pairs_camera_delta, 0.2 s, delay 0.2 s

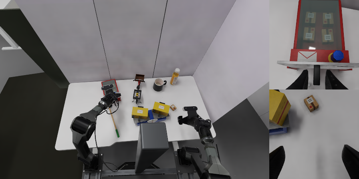R 343 195 942, -5 4 100, 100 -5 5, 82. L -182 53 1071, -16 -1 99, 96 -25 16, 23. Camera 1072, 0 -55 -84

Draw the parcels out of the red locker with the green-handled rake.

R: position x=+0 y=+0 z=+0 grip=+1 | L: position x=+1 y=+3 z=-16 rotation rx=-0.6 ry=+0.1 rz=+0.2 grip=+1
